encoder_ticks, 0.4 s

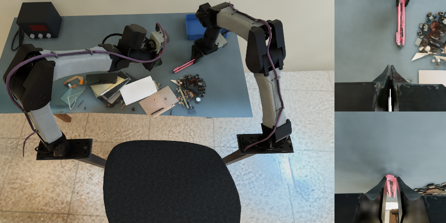R joints 25 139 116 -66 -10 85, 400 -150 12, -6 16 -99, -88 -48 -3, 15. L joints -46 110 73 1 10 7, 337 11 90, 42 -70 -59, -85 -52 1, 0. Camera -155 -13 780, 36 0 -93, -3 -100 -1
2327,3630,3365,1297,1940,3020,15,1522,3297,2874,2056,2166,2128,0

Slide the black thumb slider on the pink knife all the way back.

2329,3633,3351,1317,1926,3017,0,1521,3290,2871,2085,2166,2127,0
